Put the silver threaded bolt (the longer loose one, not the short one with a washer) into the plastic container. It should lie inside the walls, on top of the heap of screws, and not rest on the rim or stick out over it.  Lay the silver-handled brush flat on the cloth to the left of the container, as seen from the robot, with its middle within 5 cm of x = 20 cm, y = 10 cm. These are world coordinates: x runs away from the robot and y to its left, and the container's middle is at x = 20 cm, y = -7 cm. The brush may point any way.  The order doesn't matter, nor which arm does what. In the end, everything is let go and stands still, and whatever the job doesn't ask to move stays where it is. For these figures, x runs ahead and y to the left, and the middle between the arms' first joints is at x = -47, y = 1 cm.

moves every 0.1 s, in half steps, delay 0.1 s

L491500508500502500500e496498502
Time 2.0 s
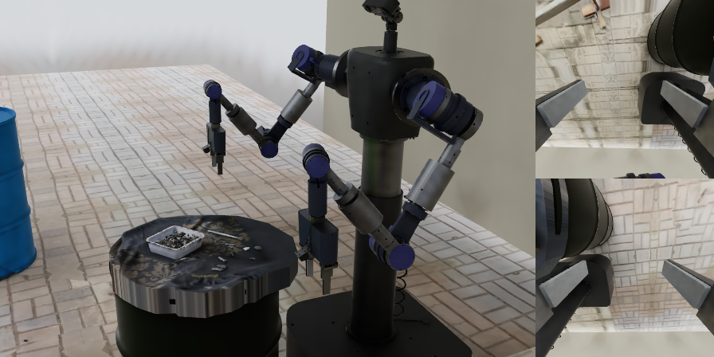C520 R445690807501600500470500595089e497674834 L527688580503600500466501594090e580674594

L464502525503510503500e482494506
L433506554503520505500e469490513
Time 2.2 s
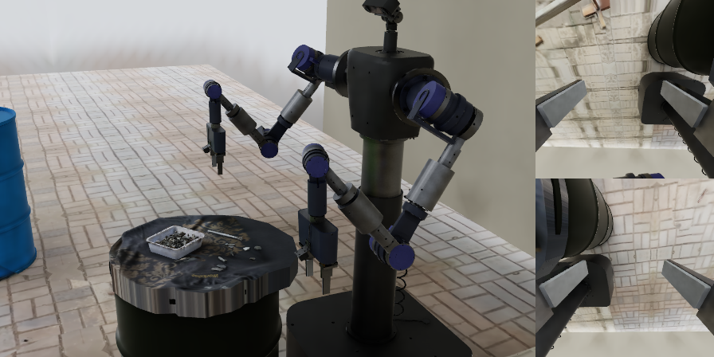C520 R445690807501600500470500595089e497674834 L525689582503600500467501594090e579674594

L402508588505528507500e454484519
L382508623506534508500e440478526
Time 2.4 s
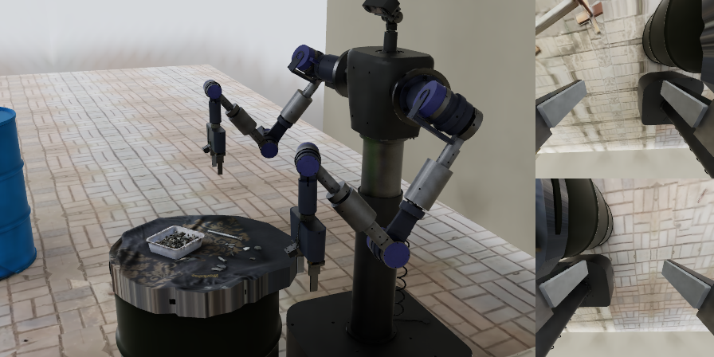C520 R445690807501600500470500595089e497674834 L517690589501600502475499597090e576673596

L373508655508540509500e430472535
L373506683511544509500e422464542
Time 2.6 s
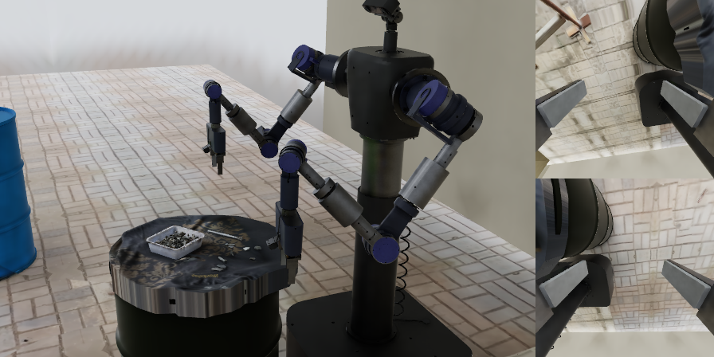C520 R445690807501600500470500595089e497674834 L505691603498600504488495599090e569671599

L381506705509546508500e416456545
L397508718508544506500e414448551
